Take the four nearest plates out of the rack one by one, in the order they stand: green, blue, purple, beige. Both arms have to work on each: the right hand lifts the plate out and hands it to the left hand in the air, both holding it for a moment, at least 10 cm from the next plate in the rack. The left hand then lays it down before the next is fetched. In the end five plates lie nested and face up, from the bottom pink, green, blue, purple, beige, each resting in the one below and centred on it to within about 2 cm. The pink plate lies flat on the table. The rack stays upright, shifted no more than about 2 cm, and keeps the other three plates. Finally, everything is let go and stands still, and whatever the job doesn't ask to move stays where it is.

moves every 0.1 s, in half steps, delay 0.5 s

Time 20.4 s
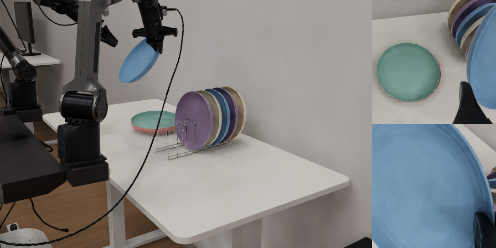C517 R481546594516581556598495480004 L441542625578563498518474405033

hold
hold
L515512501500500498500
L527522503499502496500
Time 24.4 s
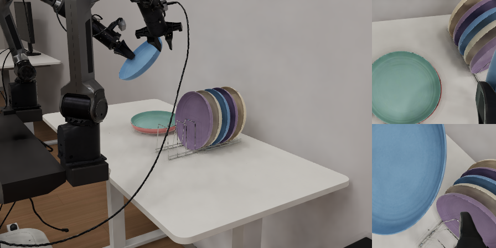C517 R491546579528572564596476485029 L456558631576565493520467408003

R560596472487492464500 L500634573469490559497
R538568478489496478500 L498620560478492551497
R521550484489496486500 L495606548485492546497
R508536488491496494500 L494572530490496533497
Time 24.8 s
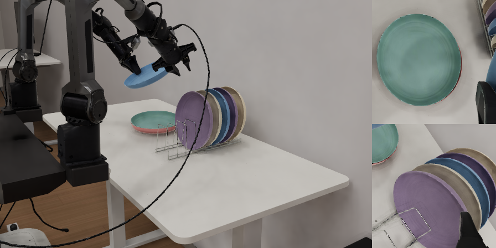C517 R505563572542561567584447495029 L459578646555581481538455419003

R502530489492498500500 L493546516494498522497
R498530488493500504500 L493522504496500511497
R496530489493500504500 L494508499499500506497
R496530489493500504500 L493504497
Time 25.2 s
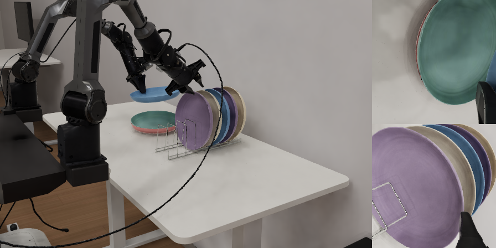C517 R513572570550555567575433499029 L460597656534590472554457428003

R496530491493500505500 L493502497
R496524491493500505500 L495502497
R499514494 L495502497
R497510496 L497502496
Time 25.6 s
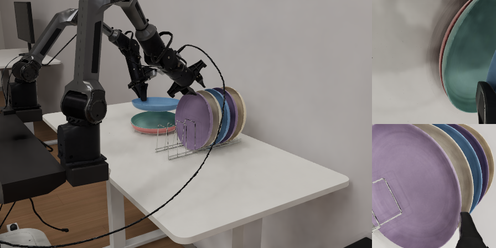C517 R514573570551554567572431500029 L460604660525592469560460430003

R497508496 L497502496
R498504498
hold
hold
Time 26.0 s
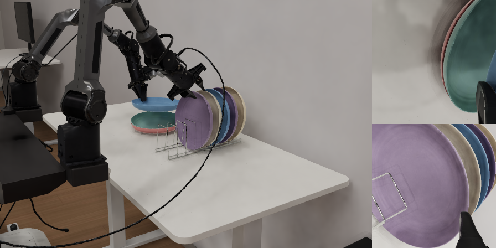C517 R514575569550555566573432502029 L460605660524592470561461431003

hold
hold
hold
L502508498506502501497
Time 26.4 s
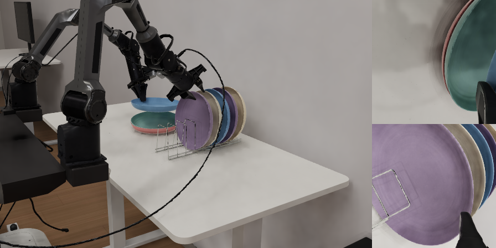C517 R514576568550557565574432503029 L459605660524592470561462430003

L502516498512502500497
L502532498516502501497
L502542502520500498497
L505536507516498497497
L505532507512498498497
R505504507 L504518509507500496537
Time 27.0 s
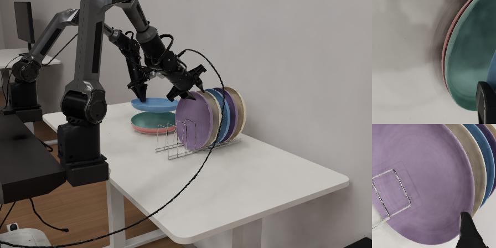C517 R514576568550557565574433503029 L459605659523593470560462430003

R511508514 L501512506504500499537
R524518530 L499506504502500500526
R535524544504502497500 L499500504502500500507
R538526547 L493482507
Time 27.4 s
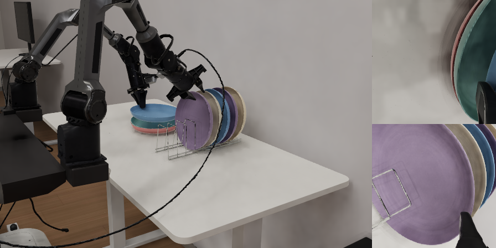C517 R514576568550557565574433503029 L459612658522595477560468427003

R538522547503502495500 L490464512
R529508535505500495500 L485442517
R521500524505500497500 L482426520
R513494516 L484432522
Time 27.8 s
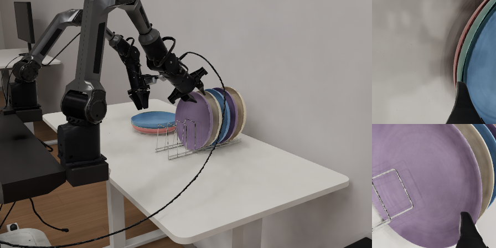C517 R516581571549559565575433504029 L459612659523595478560469426039

R510490510 L486444521
R508488509 L491468518
R509488506 L493484514
R509488506 L496490513
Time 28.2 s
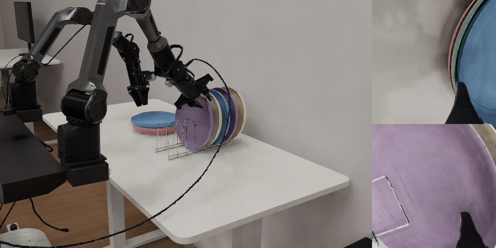C517 R520586577549559564574433504029 L458606659522595478559469425040

R507488507 L496492513
R507490505 L496492513
R505494503 L496492513
R502496502 L498494511
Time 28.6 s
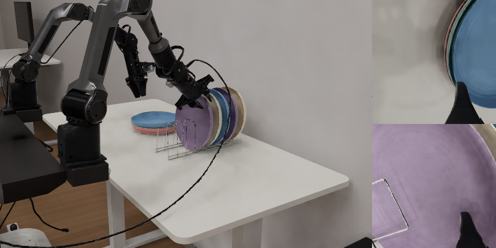C517 R520586577549559565575434504029 L457600660522595478559469425040

L500496508
L501498504
hold
hold
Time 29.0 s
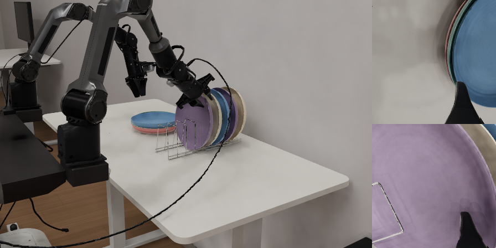C517 R521585578550557565574433503029 L457599660522595478559469425040

hold
R500500500500500500470
R500500500500500500470
R500500500500500500485
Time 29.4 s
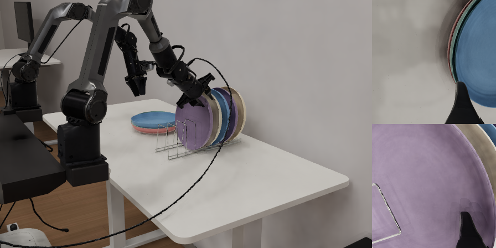C517 R521584578550557566574432502029 L456599661523595479559469426040

hold
hold
hold
hold
hold
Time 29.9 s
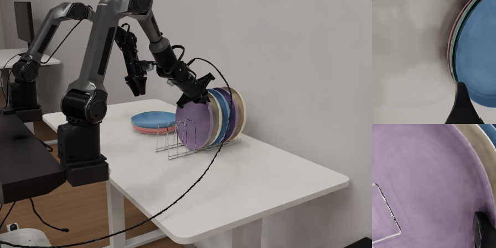C517 R521584578550557566574432502005 L456599661523595479559469426040

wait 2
R500492500 L496490493502500498500
R500484500 L493478485501502494500
R500454502500500498496 L482442459503506483500
R503426504501498496496 L472414434505510475500
R505396507503498495496 L469386416511512463494
R508380509505500495496 L468374411516514458494
R506376509 L469372404521516453495
R506376509 L470372402525518450500
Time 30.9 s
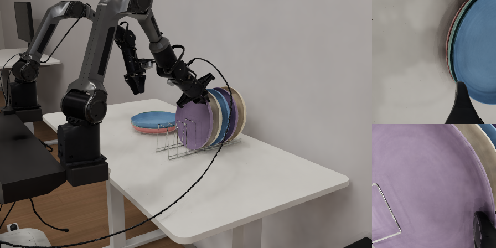C517 R521584578549558565574433503004 L455594660525595480558469425040

R487374527509496502496 L471374404528518447500
R470374545511494504496 L471376408532518445500
R428398557513496524496 L476390419529516449500
R391422567515498542496 L480406429525514454500
